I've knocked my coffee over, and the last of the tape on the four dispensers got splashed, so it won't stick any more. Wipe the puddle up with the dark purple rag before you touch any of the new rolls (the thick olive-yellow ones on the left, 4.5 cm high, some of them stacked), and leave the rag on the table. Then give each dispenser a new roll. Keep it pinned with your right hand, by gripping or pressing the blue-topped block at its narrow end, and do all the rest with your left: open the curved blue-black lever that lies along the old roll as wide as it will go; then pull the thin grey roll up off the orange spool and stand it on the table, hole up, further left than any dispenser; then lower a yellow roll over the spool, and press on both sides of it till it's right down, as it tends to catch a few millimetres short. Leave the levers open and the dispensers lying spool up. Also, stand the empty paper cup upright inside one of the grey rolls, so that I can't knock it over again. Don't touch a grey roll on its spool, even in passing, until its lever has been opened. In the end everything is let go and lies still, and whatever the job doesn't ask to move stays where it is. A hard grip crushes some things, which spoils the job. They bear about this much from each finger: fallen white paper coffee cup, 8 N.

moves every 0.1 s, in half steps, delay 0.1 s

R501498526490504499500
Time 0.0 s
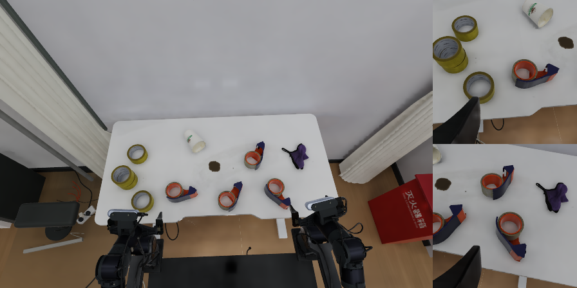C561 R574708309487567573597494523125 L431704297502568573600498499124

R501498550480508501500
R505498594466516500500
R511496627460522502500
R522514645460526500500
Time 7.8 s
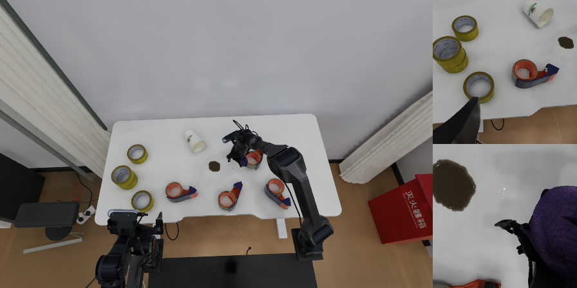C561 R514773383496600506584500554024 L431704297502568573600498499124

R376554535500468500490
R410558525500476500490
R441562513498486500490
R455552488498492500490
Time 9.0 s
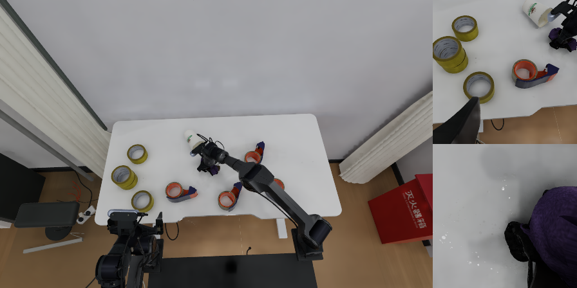C561 R482788376493599508574500567024 L431704297502568573600498499124

R569518524494500494490
R584516541494500494490
R599518555494502494490
R569518518494502494490
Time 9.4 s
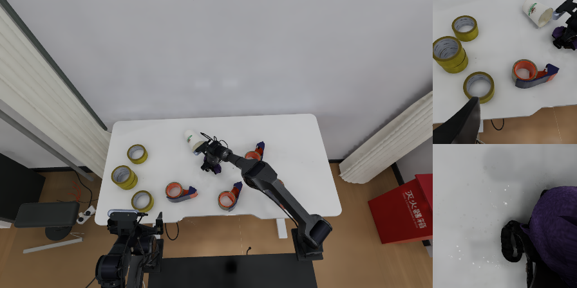C561 R489788382492599508574500568024 L431704297502568573600498499124

R535520474494500494490
R489518437494500494490
R460516420492498494490
R443516405492498492490
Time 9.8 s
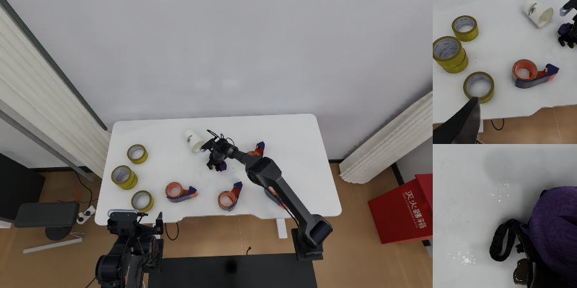C561 R491788381492599510575499566024 L431704297502568573600498499124

R440518397490498493490
R491520437490498493490
R543520480492500492490
R575520518492500492490
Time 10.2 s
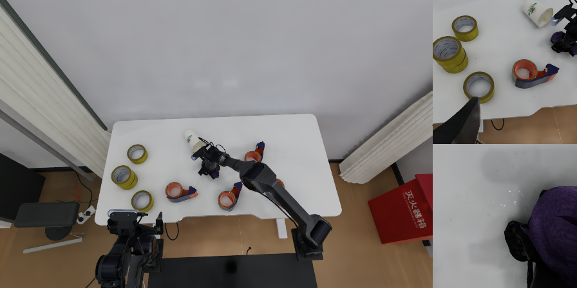C561 R484788372492599509574500568024 L431704297502568573600498499124

R592518541492500492490
R594518547492500492490
R588518543492502494490
R565494520492502494490
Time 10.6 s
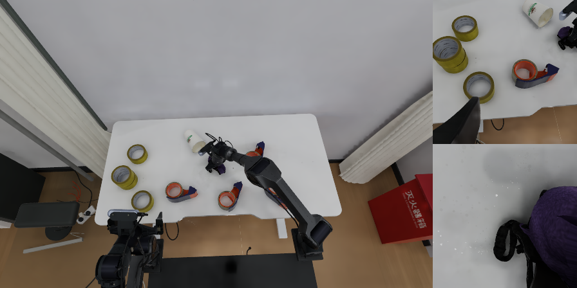C561 R494788381492599509574500568024 L431704297502568573600498499124

R544468500492502494490
R553434489492514494490
R565400492496524496490
R588380499500542500490
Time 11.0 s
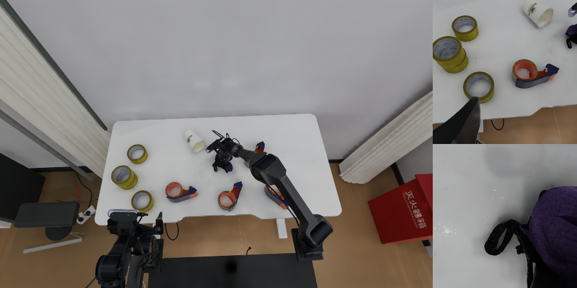C561 R504784379496600504577500564024 L431704297502568573600498499124

R610378508504556500490
R628392511504562500490
R631404515504562502490
R635418523506556502490
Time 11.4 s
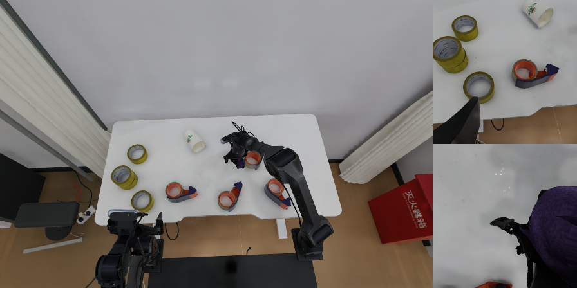C561 R524768380500600504593499536024 L431704297502568573600498499124

R639430530506552502490
R642446536506546502490
R646456538506542502490
R646476536504538500490
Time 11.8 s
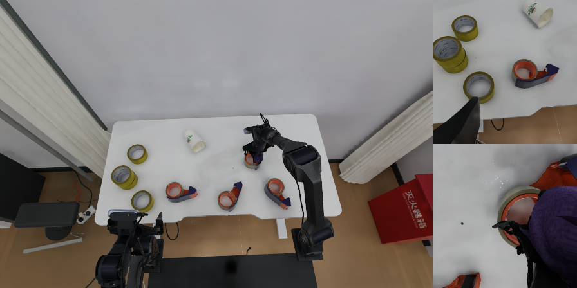C561 R548761385501600505600498509024 L431704297502568573600498499124

R644490534504536500490
R641510528504532502490
R637526523504528502490
R633548515504526502490
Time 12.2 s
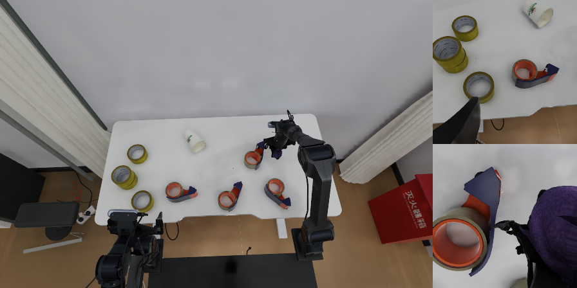C561 R572763390503600506599498489024 L431704297502568573600498499124

R630558511504524502490
R626562511504522502490
R624562511504522502490
R597562513504518500490
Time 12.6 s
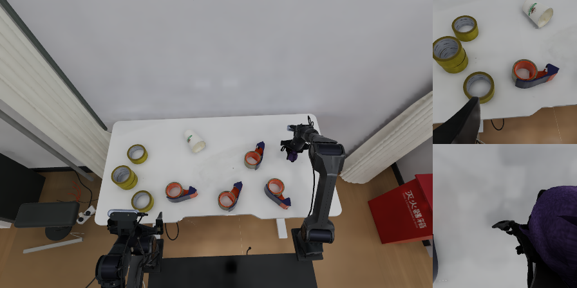C561 R594776389503600504597498476024 L431704297502568573600498499124

R573562518506514500490
R539556520506506500490
R517550519506502500490
R503526516
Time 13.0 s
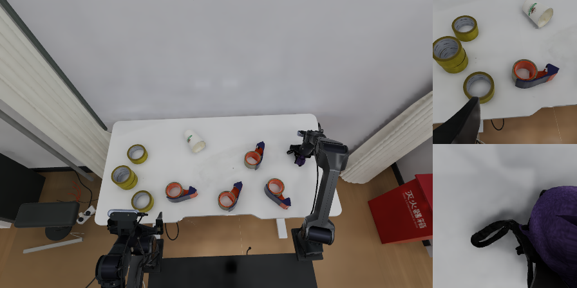C561 R603789389503600503596498471024 L431704297502568573600498499124

R499502518506502500490
R499502512
R497502510
R497502510
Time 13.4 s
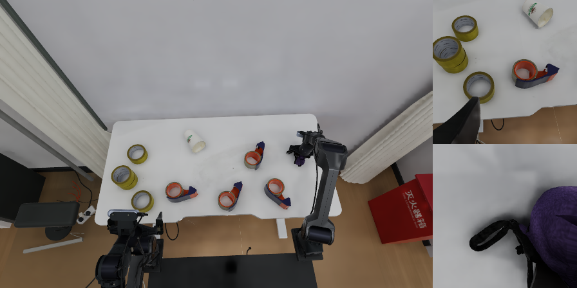C561 R604789390503600505596498471024 L431704297502568573600498499124

R497502510
R497502510
R497502510
R498502508
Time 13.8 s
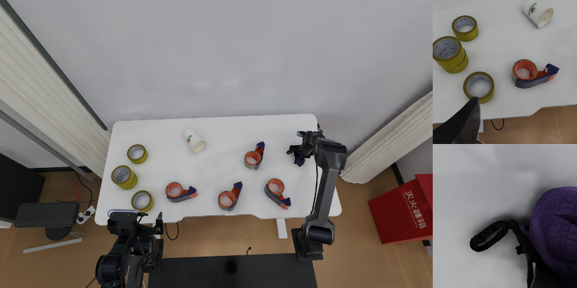C561 R604789390503600505596498471024 L431704297502568573600498499124

R498502508
R498502508
R498502508
R498502508
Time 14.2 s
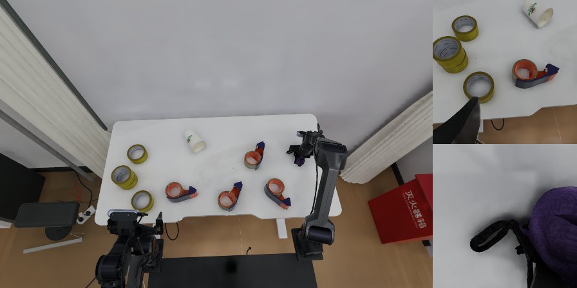C561 R604789390503600505596498471024 L431704297502568573600498499124

R498500508504502500540 L497504526490500501500
R498500508504502500540 L495508550482498501500
R496502506502500502540 L497516592468500502500
R494502502500500502535 L499522622460500504500
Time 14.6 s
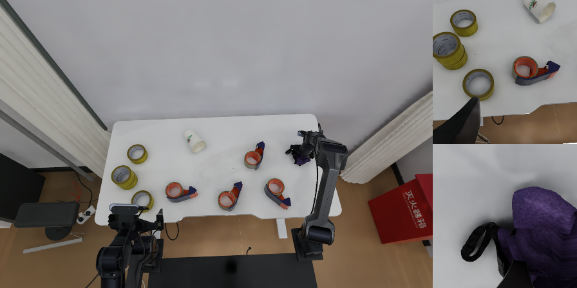C561 R605789391504600506595498470068 L430706304502576565600498499124

R492478502500500502523 L535534624466516506489
R490456499500500502509 L574540618474530505489
R489416489498500504500 L611548588488544501483
R489378483500502506500 L633552563496552498488
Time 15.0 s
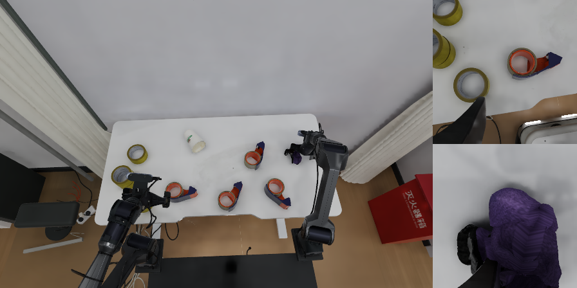C561 R604786390503600506595499470091 L439714321507588547599500485109

R479380445499506520486 L646554542504558496482
R467400408496512532486 L647560530504560496487
R461432374494516544477 L649562524504560496481
R457450361493518548484 L649562522504562494487
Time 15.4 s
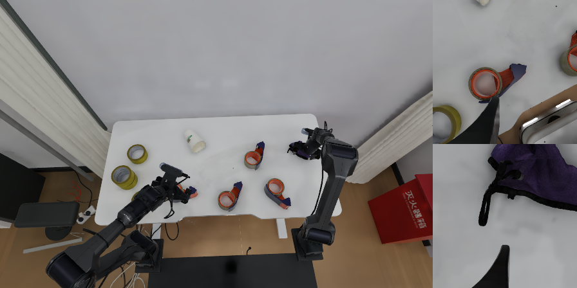C561 R599770378489599504593512464069 L463723328524588542588499453085

R455456361495518550476 L651560522504562494482
R453456363497516550483 L653554524506562492488
R451456365497516550475 L643546524506556492485
R451456367497516550483 L629542521506552492490
